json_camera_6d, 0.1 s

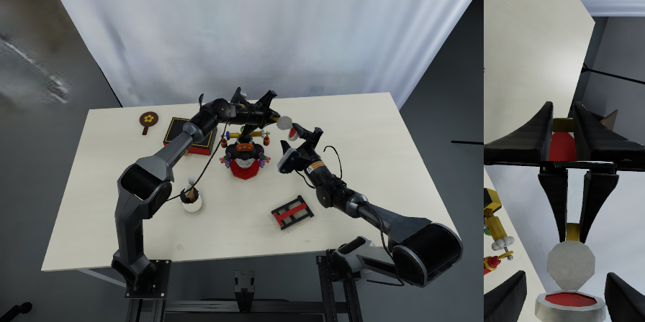R 146 -77 828, -38 -71 60, 44 -70 -56, 61. L 99 -137 854, 73 -4 68, 47 -69 -55, 14. Camera 934, -1 -53 -85
{"right": {"position": [0.146, -0.077, 0.828], "rotation": [-0.817, -0.049, -0.574, 0.437, -0.702, -0.562], "gripper": 0.061}, "left": {"position": [0.099, -0.137, 0.854], "rotation": [-0.488, -0.723, 0.489, 0.471, -0.690, -0.549], "gripper": 0.014}}

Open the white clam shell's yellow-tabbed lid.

{"right": {"position": [0.151, -0.077, 0.829], "rotation": [-0.818, -0.072, -0.571, 0.450, -0.698, -0.557], "gripper": 0.072}, "left": {"position": [0.099, -0.137, 0.854], "rotation": [-0.488, -0.723, 0.489, 0.471, -0.690, -0.549], "gripper": 0.000}}
